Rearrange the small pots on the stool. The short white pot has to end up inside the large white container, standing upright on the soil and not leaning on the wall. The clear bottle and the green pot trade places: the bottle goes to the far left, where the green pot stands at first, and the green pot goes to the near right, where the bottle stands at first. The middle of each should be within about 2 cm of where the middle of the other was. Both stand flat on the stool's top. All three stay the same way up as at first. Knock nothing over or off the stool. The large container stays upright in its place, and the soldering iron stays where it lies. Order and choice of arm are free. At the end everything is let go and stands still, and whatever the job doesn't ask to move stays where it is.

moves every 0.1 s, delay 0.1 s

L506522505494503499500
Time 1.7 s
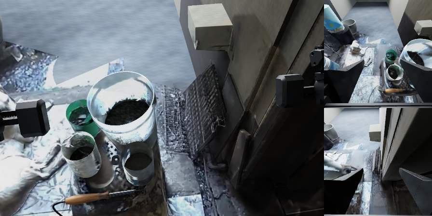C553 R579609349493566575599496513086 L428604328490563577599497515087

L521570511480509497500
L534609508469515496500
L531594498473513496500
L515543496487506498500
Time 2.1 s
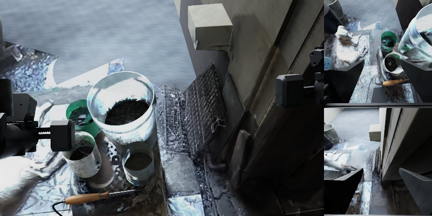C553 R579609349493566575599496513086 L438634329501582557600496503086

L503507499
L500497501
hold
hold
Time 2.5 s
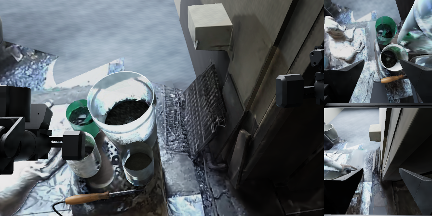C553 R579609349493566575599496513086 L440640328504586551600495500086

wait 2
L500505503500500500460
L501510506500500500460
L500514508500500500469
L500514507500500500490
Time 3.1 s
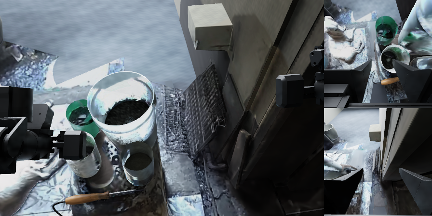C553 R579609349493566575599496513086 L440642330504586551600495500041

L500513507500500500508
L500513507
L500514508
L500513507
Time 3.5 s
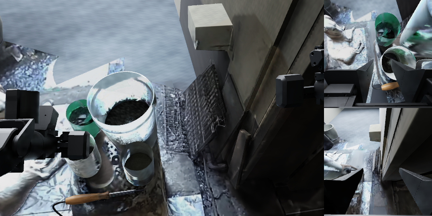C553 R579609349493566575599496513086 L440647333504586551600495500040

L500511506
L500510505
L500506503500500500461
L500503501500500500461
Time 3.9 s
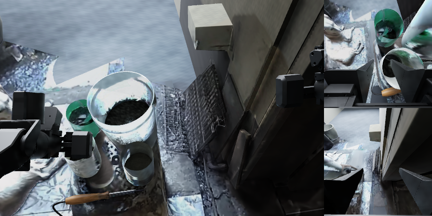C553 R579609349493566575599496513086 L440651335504586551600495500040

L500501500500500500476
hold
hold
hold
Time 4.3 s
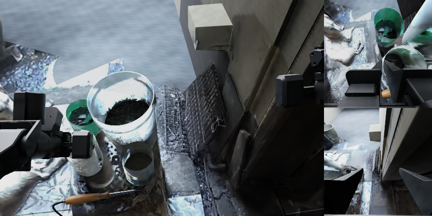C553 R579609349493566575599496513086 L440652335504586551600495500002

hold
L499483499
L499468498
L497452497500498502499
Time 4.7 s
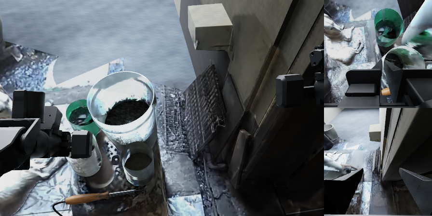C553 R579609349493566575599496513086 L440649335504586550600496500002

L496446495500496504499
L494445491499495505499
L492446490498493506499
L490447487497491507499
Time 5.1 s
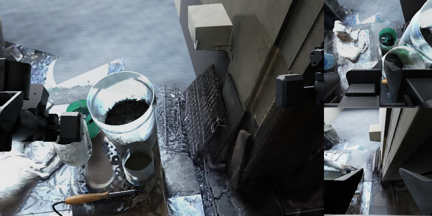C553 R579609349493566575599496513086 L438628333496587550600501506002

L489446486497490508499
L489452486497491508499
L489459486497491508499
L494478492498495505499
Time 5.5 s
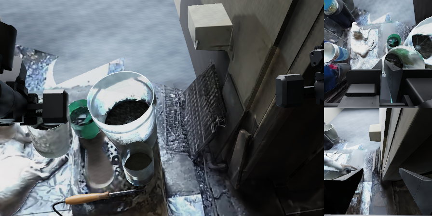C553 R579609349493566575599496513086 L433608328480587544598513518002

L498492498
hold
hold
hold
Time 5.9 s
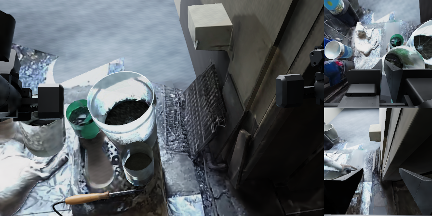C553 R579609349493566575599496513086 L432605327476587543597516520002

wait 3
L523480516512503494499
L571438537533510479499
L587422535537513474499
L551453515521508484499
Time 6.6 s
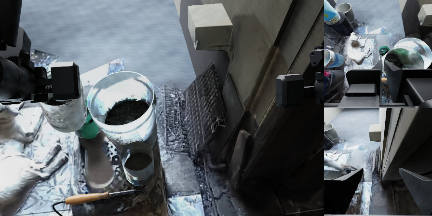C553 R579609349493566575599496513086 L449590336494576565599495514002

L511489502504502496499
L499503501
hold
hold
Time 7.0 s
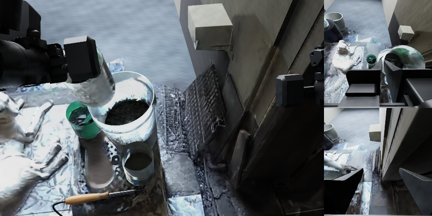C553 R579609349493566575599496513086 L457582338503569572598485510002

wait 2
L503511507499499500499
L512539525494498502499
L524574541488497504499
L530597542486495506499
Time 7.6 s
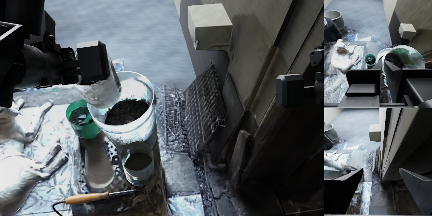C553 R579609349493566575599496513086 L461592343501572569599488511002

L528596530488495506499
L519566515492497505499
L508528506497499502499
L501504501
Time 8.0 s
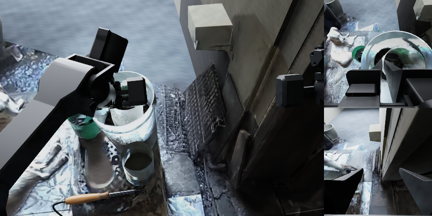C553 R579609349493566575599496513086 L470625353492581558599498516002

hold
hold
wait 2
L500502500
L499503500
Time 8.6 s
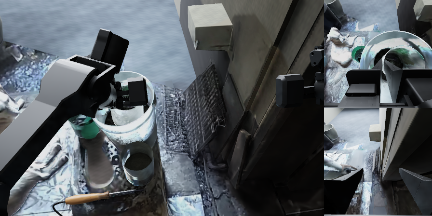C553 R579609349493566575599496513086 L470625353492581558599498517002

L500505500
L499505500
L500504500
L500504500
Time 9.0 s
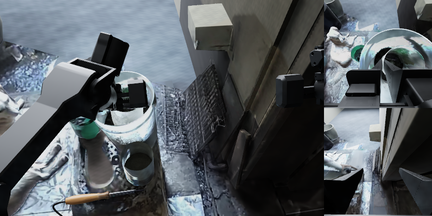C553 R579609349493566575599496513086 L470627353492581558599498517002

L500504500
L500504500
L500504501
L500503501
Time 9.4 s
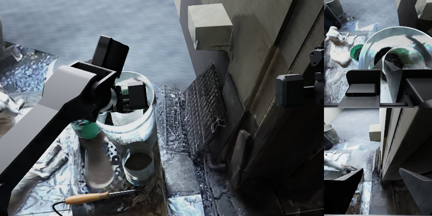C553 R579609349493566575599496513086 L470628353492581558599498517002

L500504500
L501506500
L501505499
L500500500
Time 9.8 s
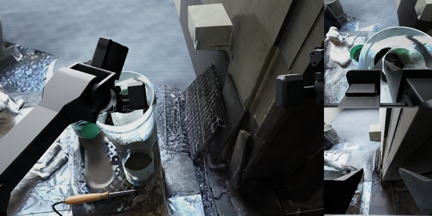C553 R579609349493566575599496513086 L470628353492580559598497517002

L500500500500500500499
hold
hold
L500500500500500500525
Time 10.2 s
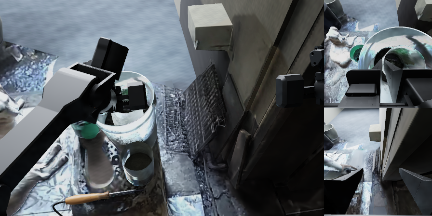C553 R579609349493566575599496513086 L470628353492580559598497517002

L500498500500500500525
L500488496500500500520
L499479492
L495466491500497496513
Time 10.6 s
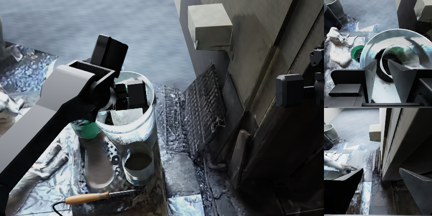C553 R579609349493566575599496513086 L470625353492580559598497517027

L491458490500495493513
L485458493500493490506
L481463496501492489500
L480470499501492487500
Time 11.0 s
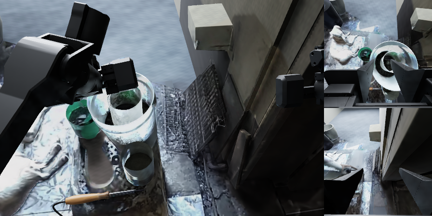C553 R579609349493566575599496513086 L465609350496580559596487525039

L479477501500492487500
L481482503500492488500
L483486503500493490500
L491494502500496495500
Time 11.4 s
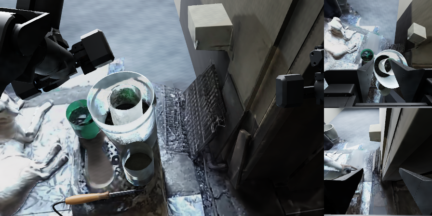C553 R579609349493566575599496513086 L457599351502580560589471536039

L497499501
L501502501
hold
hold
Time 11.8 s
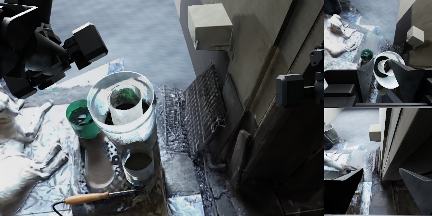C553 R579609349493566575599496513086 L455598352503580560587468538039

hold
L496514503495497497500
L484548509484488491500
L469586511470477485500
L462605505463469482500
L465596496465469483500
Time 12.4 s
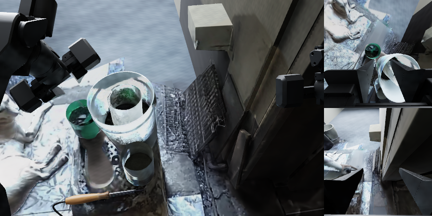C553 R579609349493566575599496513086 L448615355503590543576470558039

L476563492476478488500
L490526495490490495500
L499504499
hold
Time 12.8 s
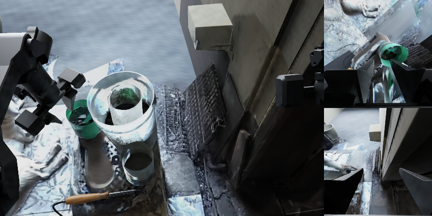C553 R579609349493566575599496513086 L437644352509599510549487586039

hold
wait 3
L501506499498500499500
L501512499497500499500
L501515500497500500500
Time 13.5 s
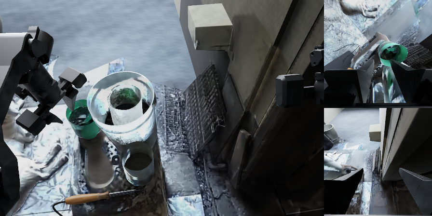C553 R579609349493566575599496513086 L437645352509599509549487586039

L501516500497500500500
L501513500497500500500
L502512501
L501513501499500499500
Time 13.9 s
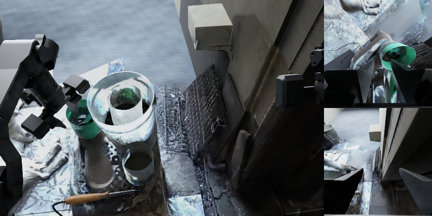C553 R579609349493566575599496513086 L438651352510599505549491586039

L501515501498500499500
L501515501
L501513501
L501511500
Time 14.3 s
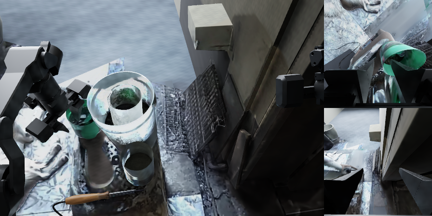C553 R579609349493566575599496513086 L438656352510599503549492587039

L501506500500500500461
L501502500500500500461
L501500500500500500476
hold
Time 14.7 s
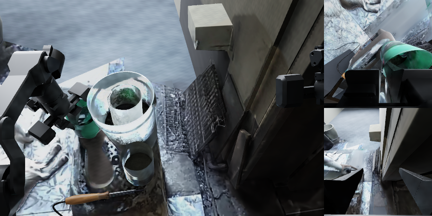C553 R579609349493566575599496513086 L439659352510599503550492587003

hold
hold
hold
L498492495500497500499
L497484491500493501499
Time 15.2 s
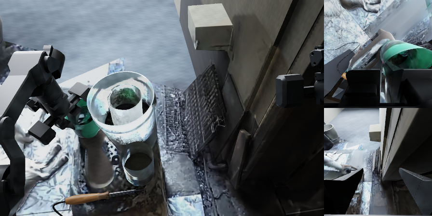C553 R579609349493566575599496513086 L439659352510599503549492587002

L497479484501488501499
L496478479501485501499
L496481476500484501499
L496482477500484501499
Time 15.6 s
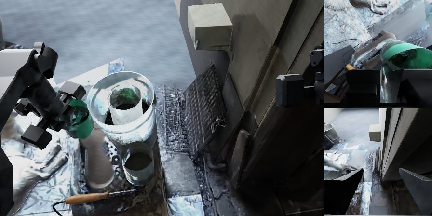C553 R579609349493566575599496513086 L437652346508600505537493593002

L497483477500484501499
L497483477500484501499
L497486480500486501499
L497488483500488501499
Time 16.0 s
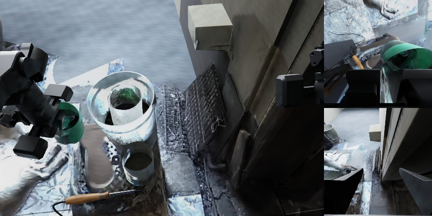C553 R579609349493566575599496513086 L434644336504600506513493599002

L499493490500494500499
L500498497
hold
hold
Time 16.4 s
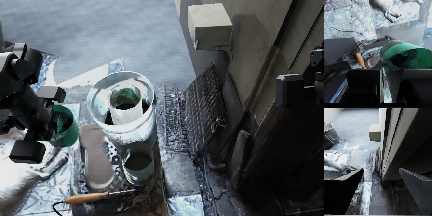C553 R579609349493566575599496513086 L433641333503600507505493600002

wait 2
L503501499500498500499
L510505496500495499499
L519510492499491497499
L527516488499487496499
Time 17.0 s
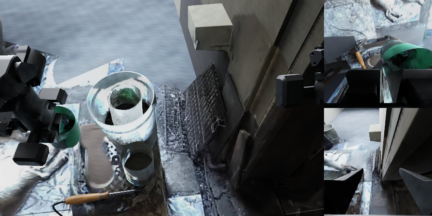C553 R579609349493566575599496513086 L436643331503600507501493600002

L532519484498484495499
L533520481498483495499
L531520478498484495499
L526518478498486496499
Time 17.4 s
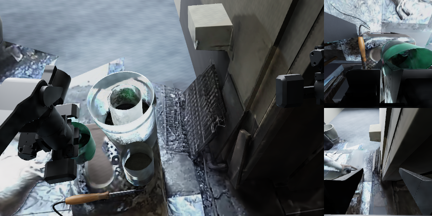C553 R579609349493566575599496513086 L447650324507600505479496598002

L520515482498488497499
L512509489498492498499
L505504495499497499499
hold
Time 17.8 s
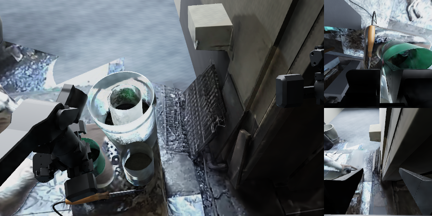C553 R579609349493566575599496513086 L453655317509600504465500594002

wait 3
L500501500
L499503500
L499505501
L500505501
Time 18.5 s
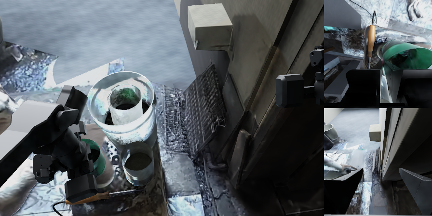C553 R579609349493566575599496513086 L453656317509599504465499594002

L500505500501500499499
L500503500
L501503500
L501503501
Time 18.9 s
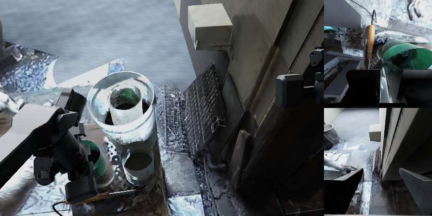C553 R579609349493566575599496513086 L453658317510599505465499594002

L500505501
L500504500
L500504500
L500500500
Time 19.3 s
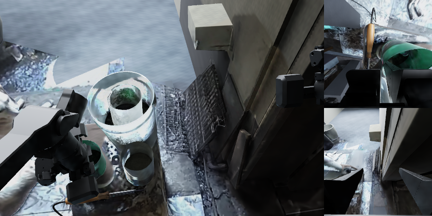C553 R579609349493566575599496513086 L454659317511599506465499594002

L500500500
hold
hold
L500500500500500500533
